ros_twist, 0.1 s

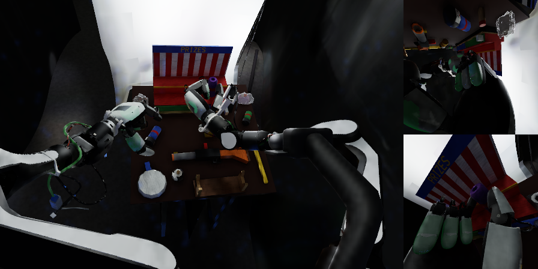R 585 -67 131, 73 -45 -51, -52 -85 1, 30, tips 46 98 68, 47 45 73, 21 76 6, 35 73 -11, 48 72 -25. L 414 145 99, -21 -87 -44, 96 -27 7, 97, tips 27 -131 74, 27 -7 78, 20 -73 13, 36 -71 1, 49 -73 -16. Camera -34 159 800, 52 -20 -83, -16 -98 13

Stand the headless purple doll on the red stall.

right_twist: {linear: {x: -0.002, y: -0.006, z: -0.008}, angular: {x: 0.00, y: 0.00, z: 0.00}}
right_gripper: {position: 0.000}
right_thumb: {thumb_x: 0.000, thumb_y: 0.000, thumb_z: 0.000}
right_index: {index_x: 0.000, index_y: 0.000, index_z: 0.000}
right_middle: {middle_x: 0.000, middle_y: 0.000, middle_z: 0.000}
right_ring: {ring_x: 0.000, ring_y: 0.000, ring_z: 0.000}
right_little: {little_x: 0.000, little_y: 0.000, little_z: 0.000}
left_twist: {linear: {x: 0.000, y: 0.000, z: 0.000}, angular: {x: 0.00, y: 0.00, z: 0.00}}
left_gripper: {position: 0.097}
left_thumb: {thumb_x: 0.000, thumb_y: 0.000, thumb_z: 0.000}
left_index: {index_x: 0.000, index_y: 0.000, index_z: 0.000}
left_middle: {middle_x: 0.000, middle_y: 0.000, middle_z: 0.000}
left_ring: {ring_x: 0.000, ring_y: 0.000, ring_z: 0.000}
left_little: {little_x: 0.000, little_y: 0.000, little_z: 0.000}
